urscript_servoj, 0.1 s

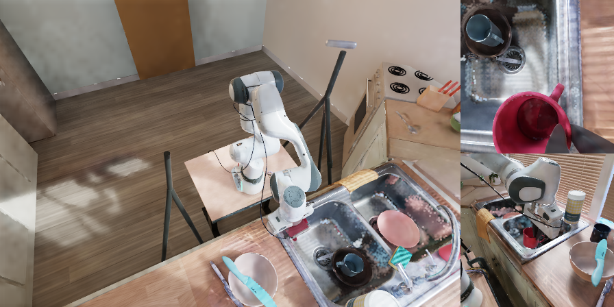R joints -10 -24 0 -153 11 127 29, 373 -34 95, -3 18 -98, -2 -98 -18, 9. Camera 650 -459 1124, -57 29 -77, 45 90 0
servoj([-0.1775, -0.4160, 0.0015, -2.6681, 0.1909, 2.2084, 0.5032])
rq_move(225)

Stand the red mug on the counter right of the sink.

servoj([-0.2377, -0.4874, -0.0529, -2.6895, 0.1284, 2.1886, 0.4411])
rq_move(255)
